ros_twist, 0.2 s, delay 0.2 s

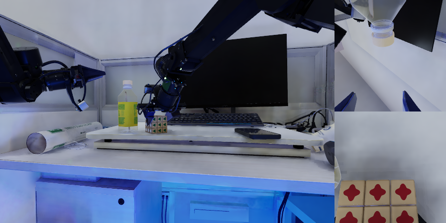R 579 13 91, 63 33 -70, 46 -89 1, 56. L 543 188 247, 47 -86 20, 88 48 -1, 46. Camera -27 -11 145, 100 -2 -3, -2 -100 -1

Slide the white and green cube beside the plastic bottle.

right_twist: {linear: {x: -0.001, y: 0.000, z: 0.001}, angular: {x: 0.00, y: 0.00, z: 0.00}}
right_gripper: {position: 0.045}
left_twist: {linear: {x: 0.000, y: 0.000, z: 0.000}, angular: {x: 0.00, y: 0.00, z: 0.00}}
left_gripper: {position: 0.047}
